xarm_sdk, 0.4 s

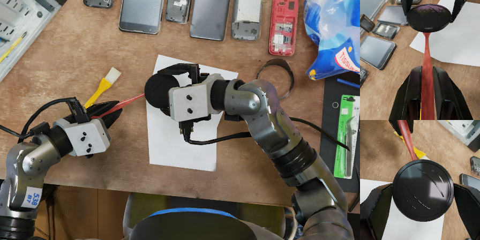R 239 61 81, 11 85 -52, 96 6 29, 61. L 209 147 81, 49 -69 -53, -86 -32 -39, 11. Camera 168 3 878, 3 4 -100, 0 -100 -4
right.set_servo_cartesian([238.6, 61.0, 80.6, 150.9, -53.5, 117.6])
right.set_gripper_position(630)
left.set_servo_cartesian([209.3, 146.6, 81.1, -143.8, -49.0, -98.6])
left.set_gripper_position(113)

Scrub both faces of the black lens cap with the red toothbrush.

right.set_servo_cartesian([238.6, 60.9, 80.5, 150.9, -53.6, 117.6])
right.set_gripper_position(206)
left.set_servo_cartesian([220.2, 118.1, 72.4, -141.9, -51.2, -101.8])
left.set_gripper_position(0)
